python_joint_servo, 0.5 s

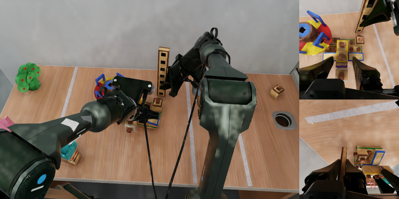R joints -3 117 -86 34 66 81, 410 -53 74, 7 50 -86, -99 14 -1, 15. L joints -30 80 -38 21 27 -36, 286 41 84, 49 -7 -87, -15 -99 0, 53. Camera -112 -31 712, 58 3 -81, 6 -100 0
right.servo_j([-0.051, 2.049, -1.508, 0.594, 1.152, 1.407])
right.gripper.move(0.015)
left.servo_j([-0.519, 1.395, -0.669, 0.362, 0.473, -0.634])
left.gripper.move(0.053)

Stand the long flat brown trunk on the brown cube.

right.gripper.move(0.000)
left.servo_j([-0.498, 1.456, -0.662, 0.412, 0.404, -0.687])
